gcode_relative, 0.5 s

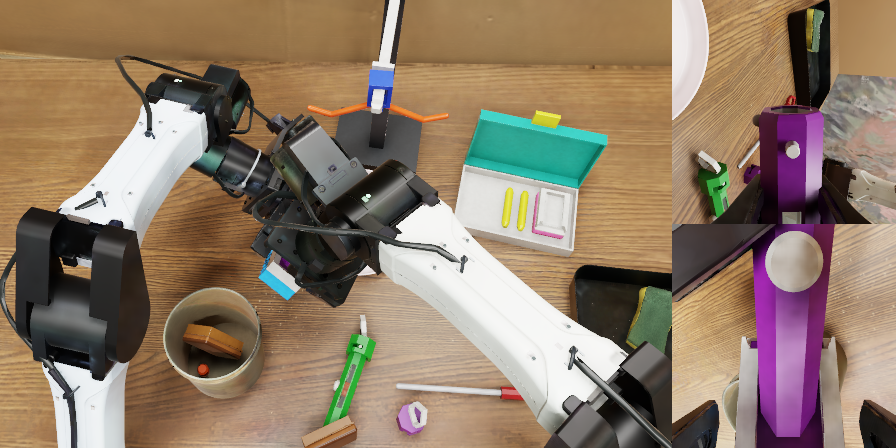R 286 46 191, 12 42 -90, -45 -78 -43, 69. L 372 5 176, -24 -86 -45, -17 -42 89, 24. Camera -2 -2 867, 46 -1 -89, 1 -100 1

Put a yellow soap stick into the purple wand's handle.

T1 G91 G1 X0.4 Y-67.1 Z28.4 A-4.4 B-4.8 C1.2 S57.7
T2 G91 G1 X0.3 Y0.3 Z-0.6 A0.0 B-0.6 C-0.1 S0.0
